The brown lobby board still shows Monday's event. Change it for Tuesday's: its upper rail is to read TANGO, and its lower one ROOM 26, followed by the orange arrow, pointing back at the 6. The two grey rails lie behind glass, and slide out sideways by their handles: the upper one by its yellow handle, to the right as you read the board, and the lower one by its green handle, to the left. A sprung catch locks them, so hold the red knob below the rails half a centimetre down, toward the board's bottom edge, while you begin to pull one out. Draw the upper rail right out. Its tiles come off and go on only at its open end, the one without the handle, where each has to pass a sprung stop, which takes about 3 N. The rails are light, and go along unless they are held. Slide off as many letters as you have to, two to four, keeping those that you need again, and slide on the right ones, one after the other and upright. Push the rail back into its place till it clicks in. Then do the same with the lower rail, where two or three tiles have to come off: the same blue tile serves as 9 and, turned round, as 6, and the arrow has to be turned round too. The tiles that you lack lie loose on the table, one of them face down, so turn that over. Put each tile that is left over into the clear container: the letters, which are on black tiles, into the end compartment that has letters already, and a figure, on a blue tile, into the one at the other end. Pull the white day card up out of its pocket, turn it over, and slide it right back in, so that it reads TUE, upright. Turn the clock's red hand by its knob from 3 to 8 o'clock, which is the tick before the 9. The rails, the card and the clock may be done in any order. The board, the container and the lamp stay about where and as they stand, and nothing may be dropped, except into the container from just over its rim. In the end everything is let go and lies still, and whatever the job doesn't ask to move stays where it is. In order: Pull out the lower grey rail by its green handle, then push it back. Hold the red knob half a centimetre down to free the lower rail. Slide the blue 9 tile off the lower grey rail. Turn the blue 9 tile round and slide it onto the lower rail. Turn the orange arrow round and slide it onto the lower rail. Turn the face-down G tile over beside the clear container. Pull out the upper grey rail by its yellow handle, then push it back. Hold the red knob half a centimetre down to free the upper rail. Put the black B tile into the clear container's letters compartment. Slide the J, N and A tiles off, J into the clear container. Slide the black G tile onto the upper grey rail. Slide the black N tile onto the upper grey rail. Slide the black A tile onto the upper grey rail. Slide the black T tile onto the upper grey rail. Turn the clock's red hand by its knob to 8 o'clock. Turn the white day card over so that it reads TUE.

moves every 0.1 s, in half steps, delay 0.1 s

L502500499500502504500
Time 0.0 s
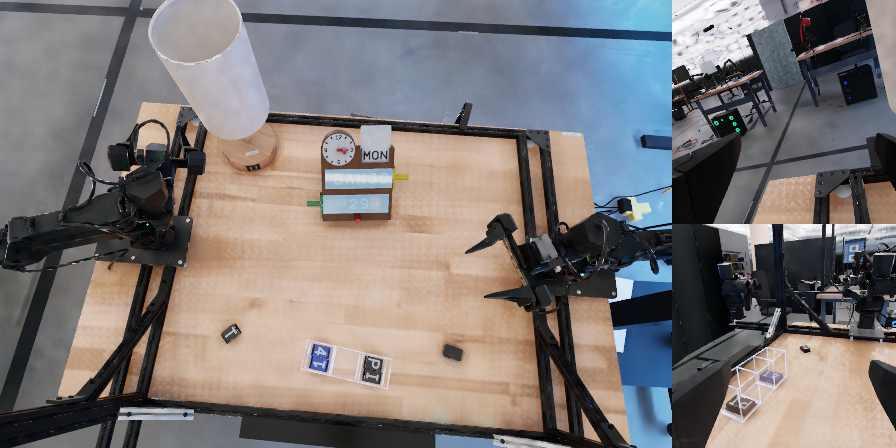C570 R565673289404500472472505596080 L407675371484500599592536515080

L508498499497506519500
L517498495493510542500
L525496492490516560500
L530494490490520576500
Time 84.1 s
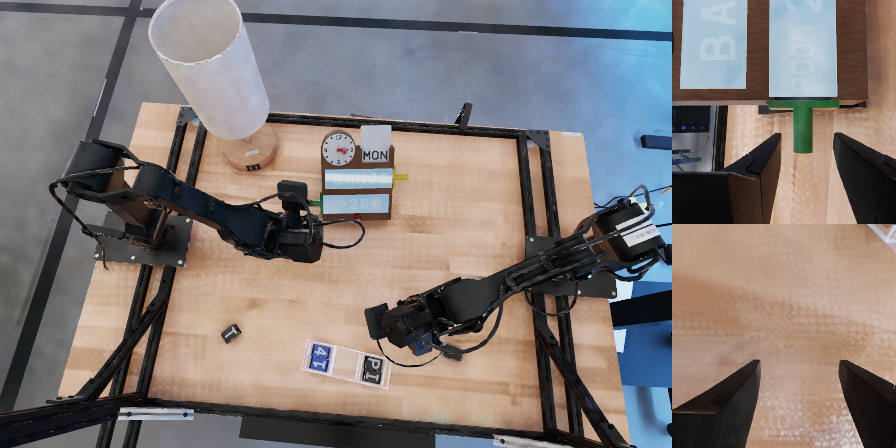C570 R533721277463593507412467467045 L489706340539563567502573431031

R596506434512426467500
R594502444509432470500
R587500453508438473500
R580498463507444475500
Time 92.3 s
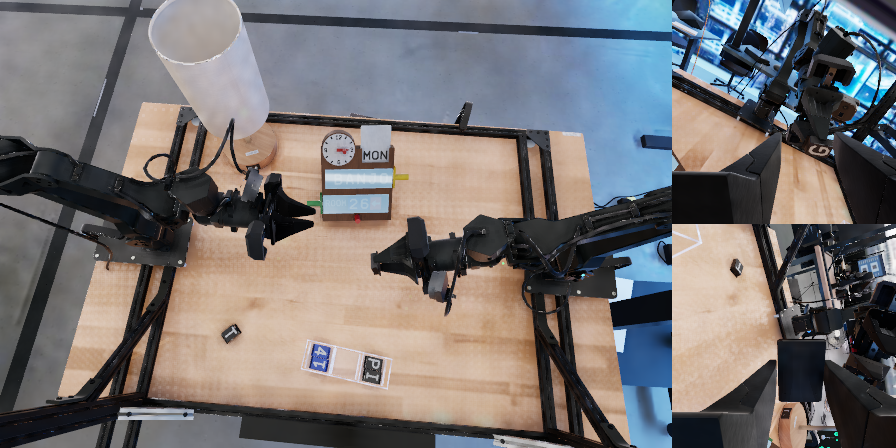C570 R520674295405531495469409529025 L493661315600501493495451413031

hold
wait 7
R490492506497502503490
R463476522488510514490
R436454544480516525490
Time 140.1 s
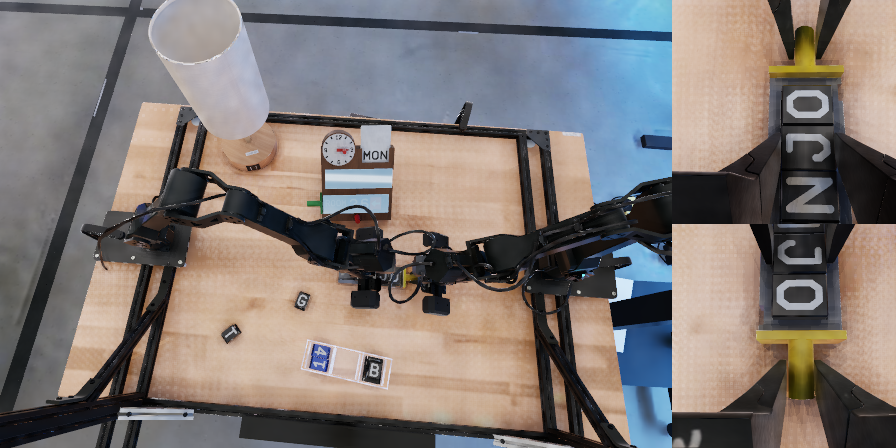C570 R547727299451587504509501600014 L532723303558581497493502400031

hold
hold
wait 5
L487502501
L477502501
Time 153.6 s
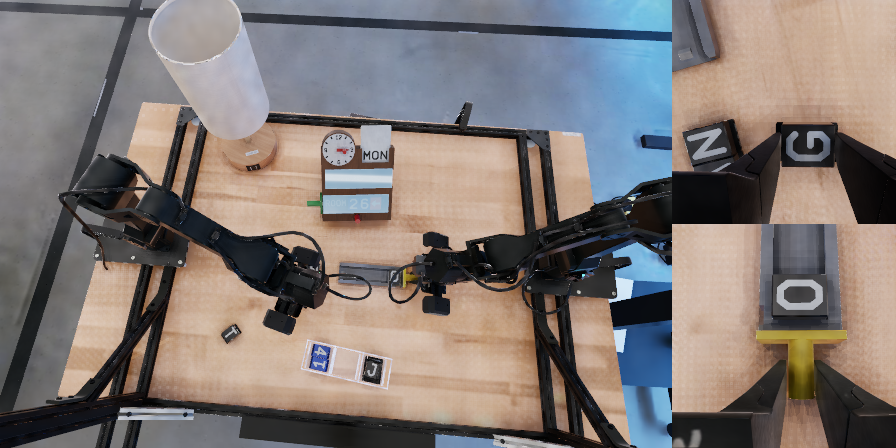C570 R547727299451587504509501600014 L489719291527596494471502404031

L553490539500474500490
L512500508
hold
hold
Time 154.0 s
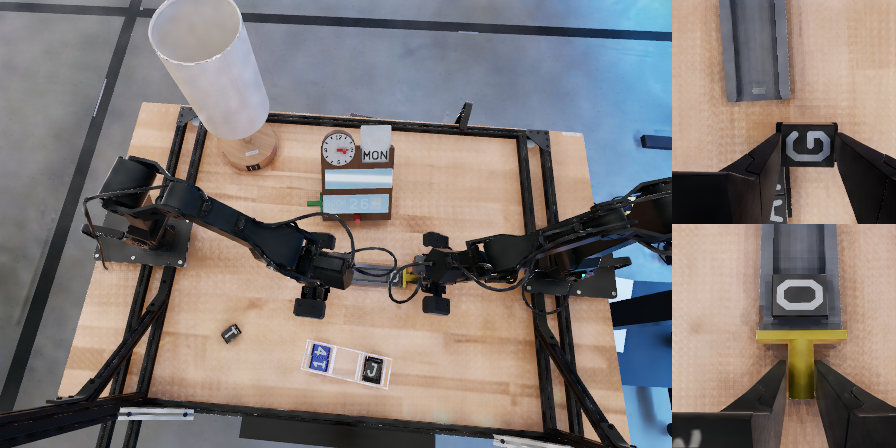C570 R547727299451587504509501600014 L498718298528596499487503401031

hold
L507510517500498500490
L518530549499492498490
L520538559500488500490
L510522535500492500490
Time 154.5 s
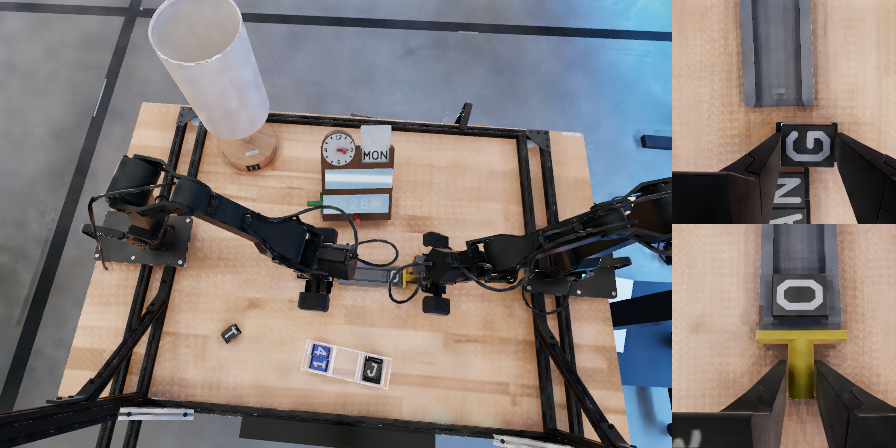C570 R547727299451587504509501600014 L500721303529596499490502401031

L501504508
hold
hold
hold
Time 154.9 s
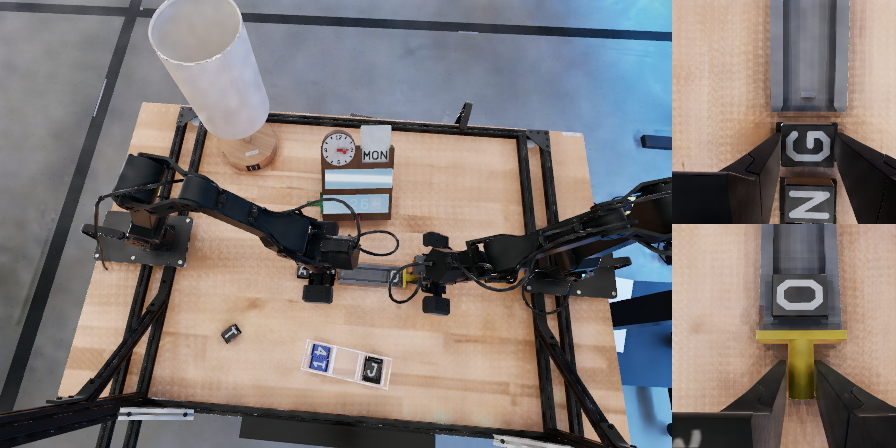C570 R547727299451587504509501600014 L501723306529596500492502400031

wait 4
L504504498
L508506499
L514506498
L521500498
L517498499
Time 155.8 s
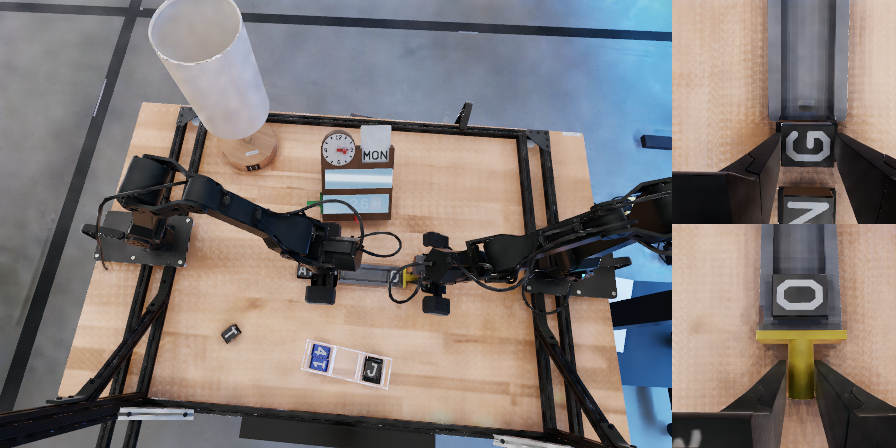C570 R547727299451587504509501600014 L503724306529596500492502400031

L515500500
L515500500
L516498498
L514500498
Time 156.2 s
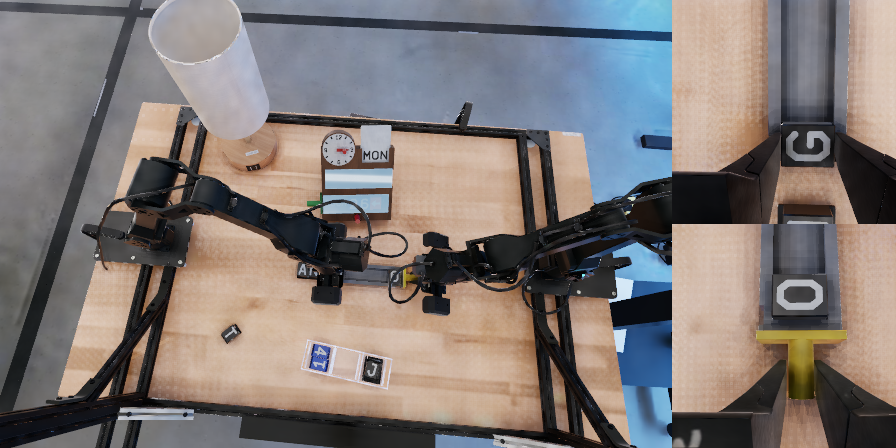C570 R547727299451587504509501600014 L506724306528596500492502400031

L514500498
L513500499
L511500500
L511500500
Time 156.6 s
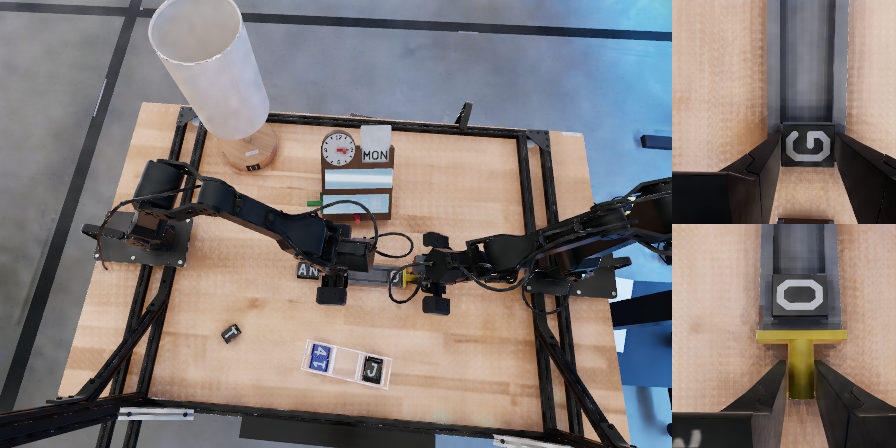C570 R547727299451587504509501600014 L508724305528596500492502400031

L509500501
L508500499
L509498501
L506500500
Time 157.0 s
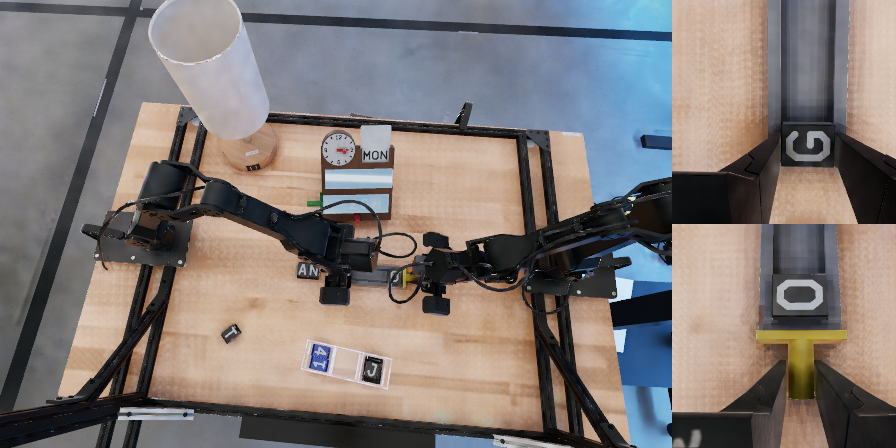C570 R547727299451587504509501600014 L510724305528596500492502400031

L507498501
L507500501
L506500500
L506500500
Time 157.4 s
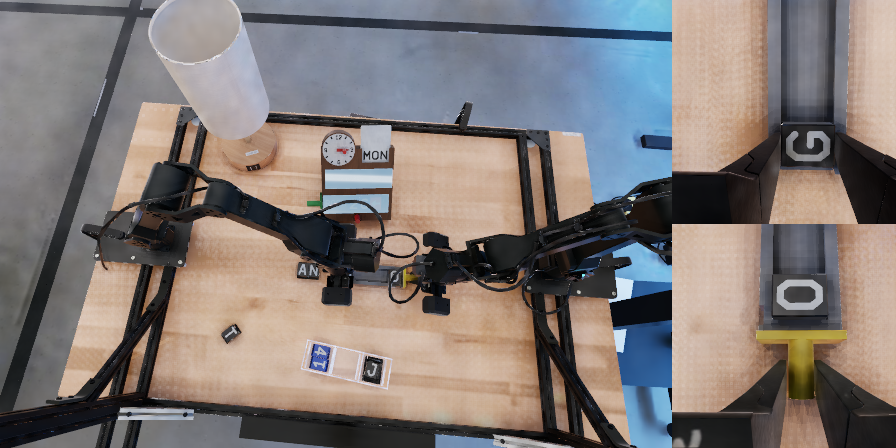C570 R547727299451587504509501600014 L511724305528596500492502400031

L506500500
L506500500
L504500500
L504500500
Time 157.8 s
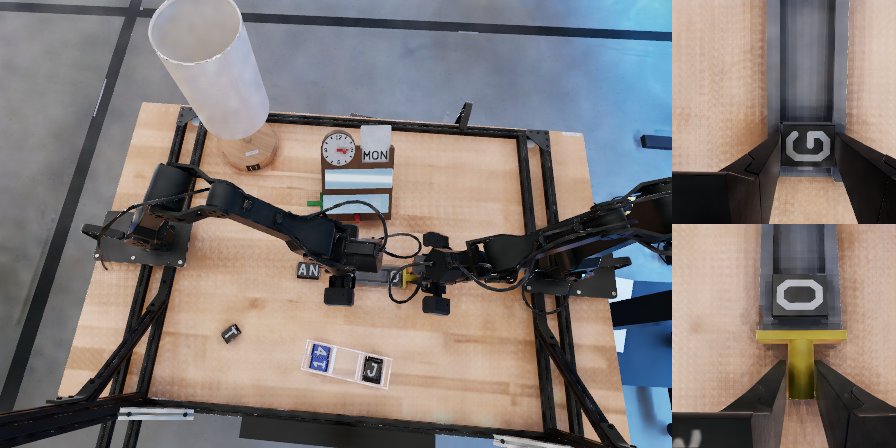C570 R547727299451587504509501600014 L512724305528596500492502400031

L505500502
L506500500
hold
hold
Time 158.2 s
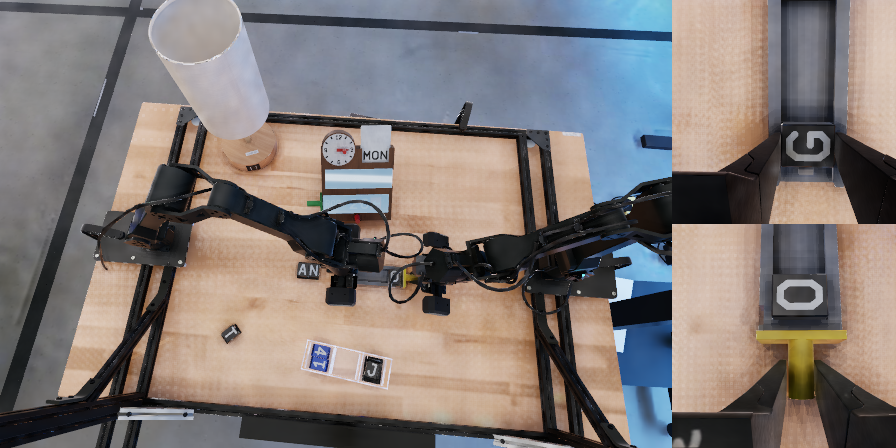C570 R547727299451587504509501600014 L513724305528596500492502400031

hold
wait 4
L500500500499498498515
L500500500500500500515
L498502501500500500513
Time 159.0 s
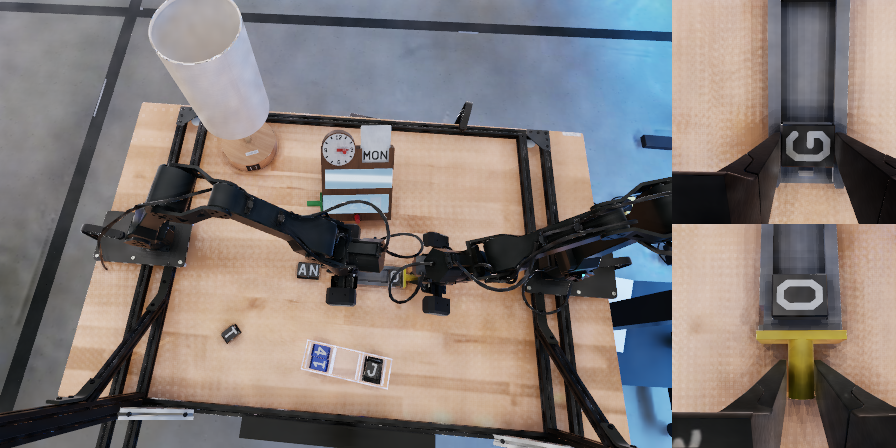C570 R547727299451587504509501600014 L513724305529596500492502400043

hold
hold
hold
hold
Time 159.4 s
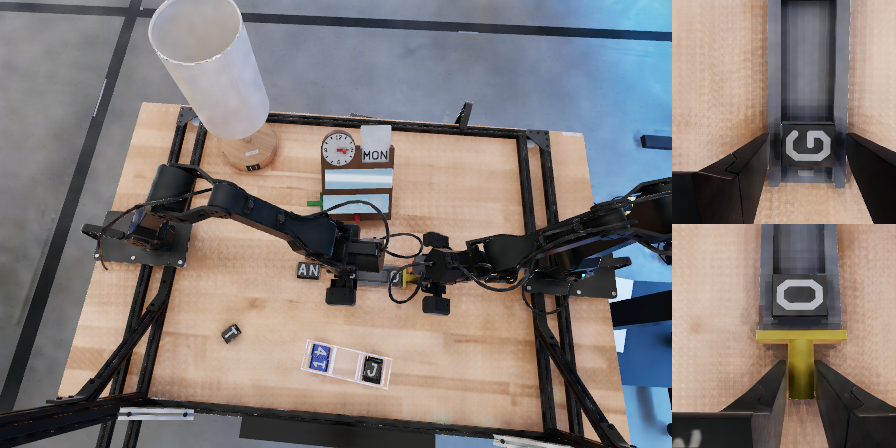C570 R547727299451587504509501600014 L513724305529596500492502400045

L498488501
L496476500
L494470500
L494478500
L498490501
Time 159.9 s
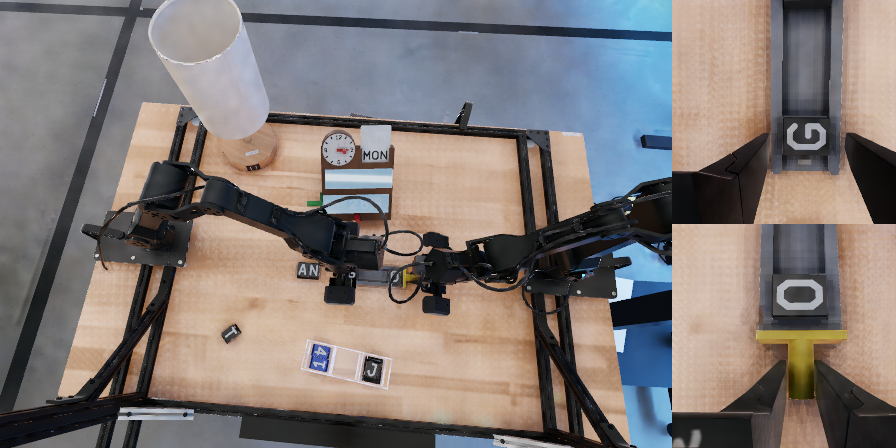C570 R547727299451587504509501600014 L512719305529596500492502400045

hold
hold
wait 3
L475500502500500506500
L414502505501502519500
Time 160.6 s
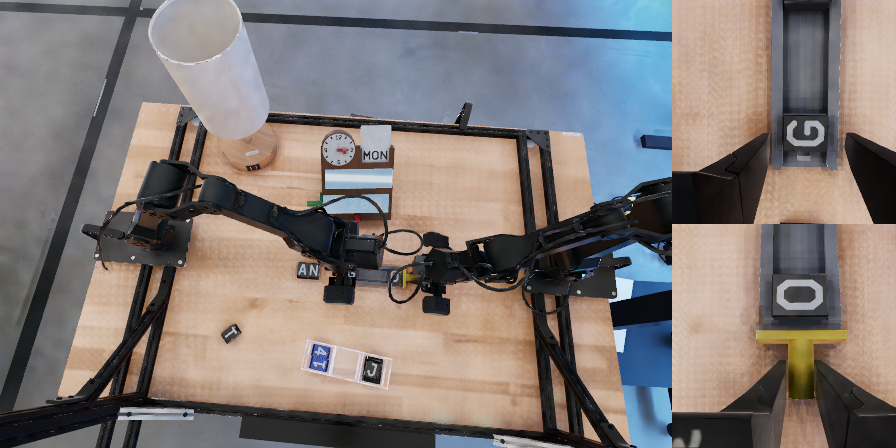C570 R547727299451587504509501600014 L511719305528596500492502400045

L368502511503502527500
L382502508501500523500
L443500504500500511500
L487500501
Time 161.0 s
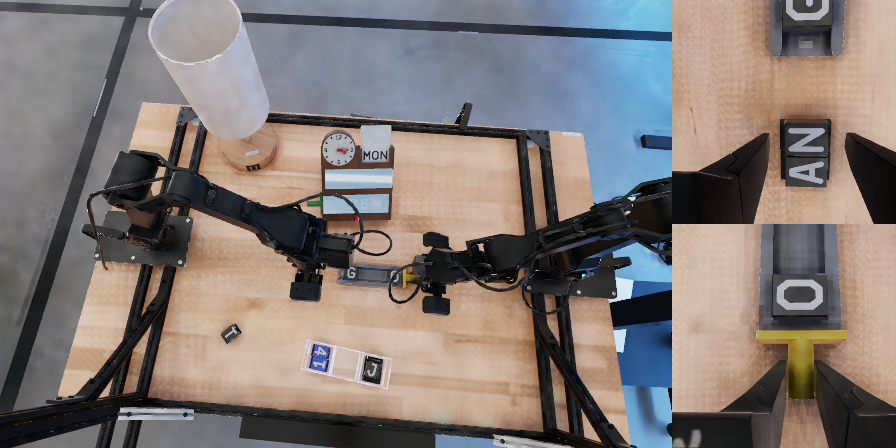C570 R547727299451587504509501600014 L491719307514599501491502400045

hold
hold
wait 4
L500514500
L501538497
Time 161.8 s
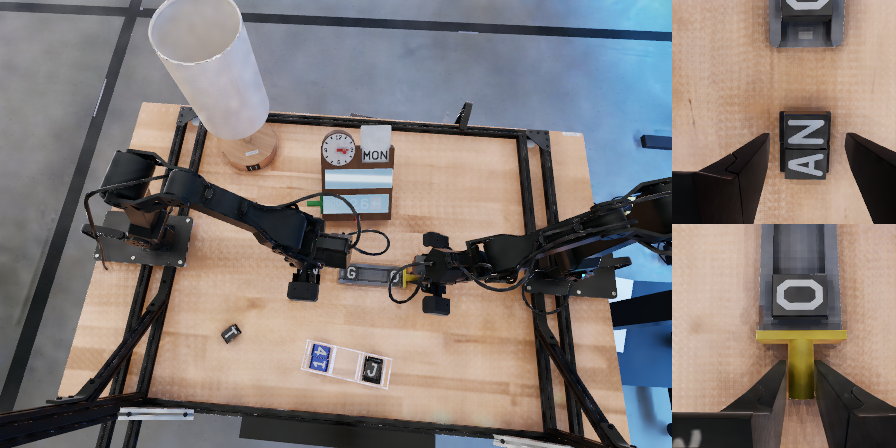C570 R547727299451587504509501600014 L491719307514599501491502400045

L499546498500502500500
L499526498
L500506500
hold
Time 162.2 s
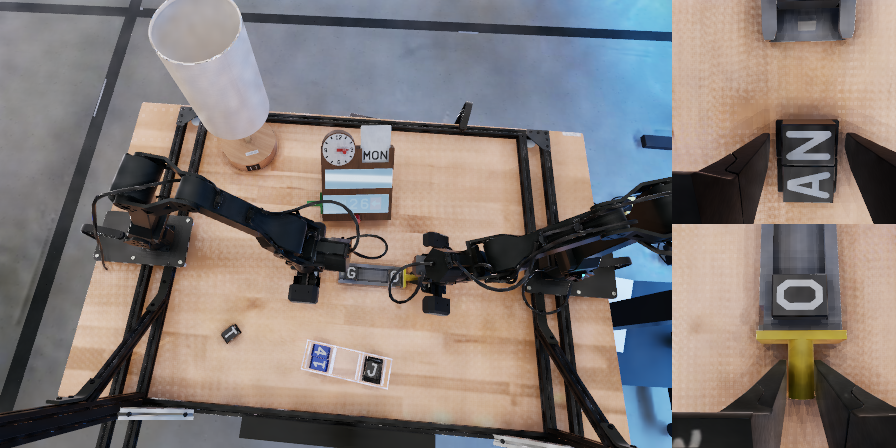C570 R547727299451587504509501600014 L491725307514599501491502400045

hold
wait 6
L500500500500500500460
L500500500500500500460
L500500500500500500468
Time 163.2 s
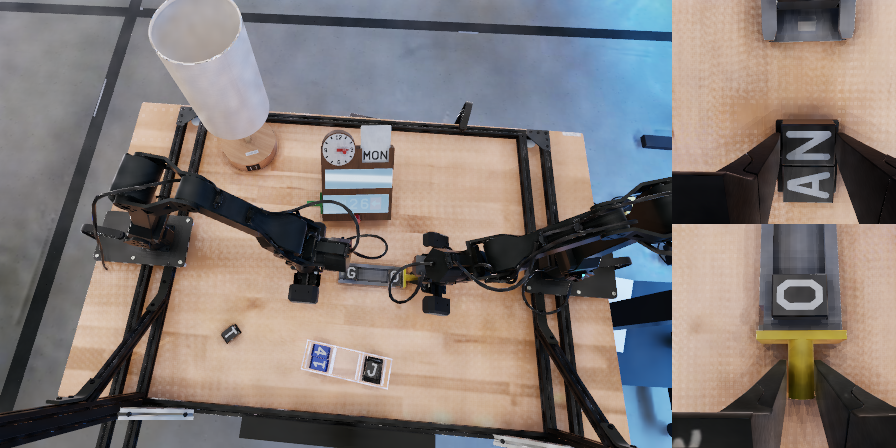C570 R547727299451587504509501600014 L491725307514599501491502400031

L500500500500500500469
L500500500500500500469
L500500500500500500469
L498488501
L500476500
L500470500
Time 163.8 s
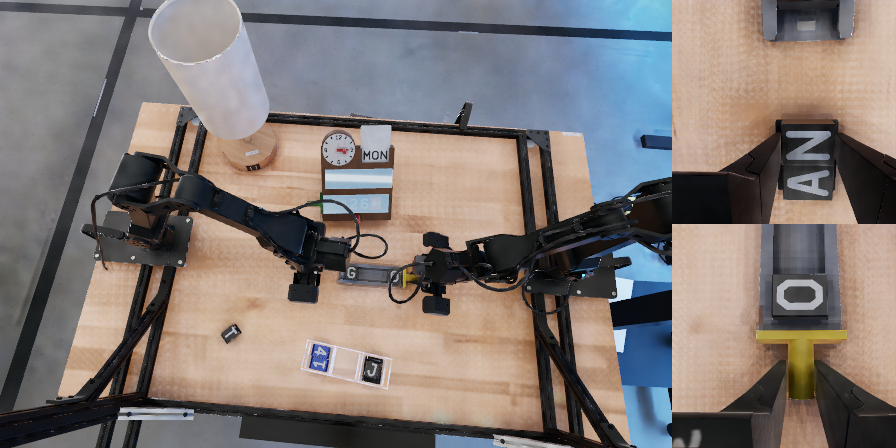C570 R547727299451587504509501600014 L491724307514599501491502400031

L502476499
L500490500
hold
hold
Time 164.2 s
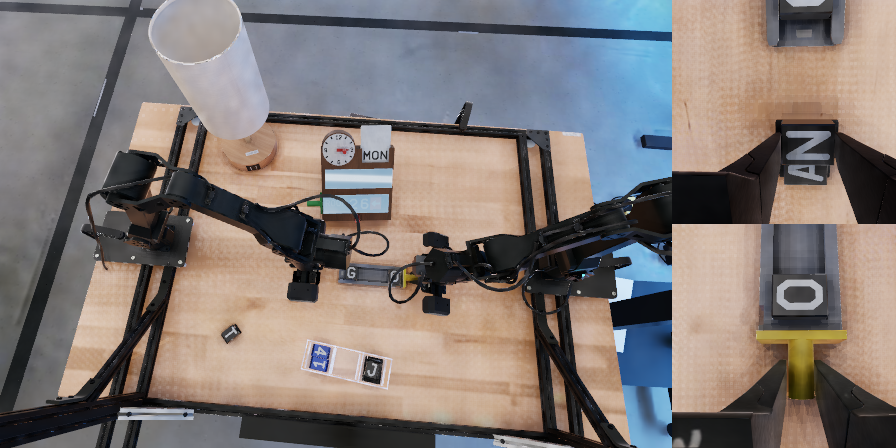C570 R547727299451587504509501600014 L491720307514599501491502400031

hold
L521504498
L559516495501498497490
L569522495
L540514497
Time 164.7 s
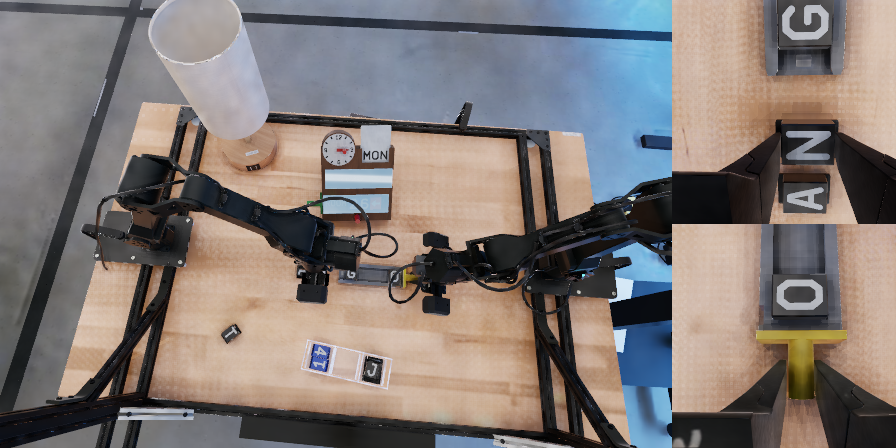C570 R547727299451587504509501600014 L499723306515599501491502400031

L511504500
hold
hold
hold
